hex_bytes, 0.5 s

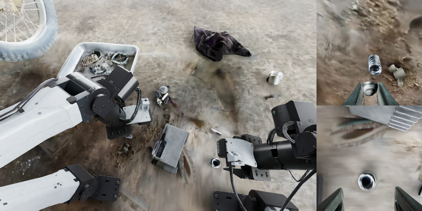R 176 452 51, -50 87 5, 8 -2 100, 54. L -136 461 156, 4 100 7, 27 5 -96, 17. Camera 562, -5 89 45, 100 5 0

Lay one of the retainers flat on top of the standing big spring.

80080080080080080073B7F580286B7E27D47FEF96
